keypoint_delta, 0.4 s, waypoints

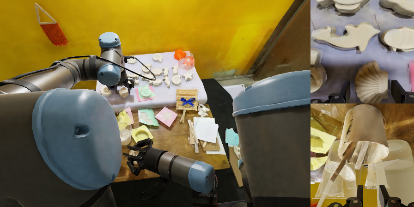R -106 618 155, -78 53 34, -41 0 -91, 26. L -170 669 481, 0 100 0, 99 0 11, 61. Camera 732, 0 85 52, 100 0 0

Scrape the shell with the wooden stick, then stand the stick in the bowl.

R508479496502500505498500497 L500475500526500504474500498
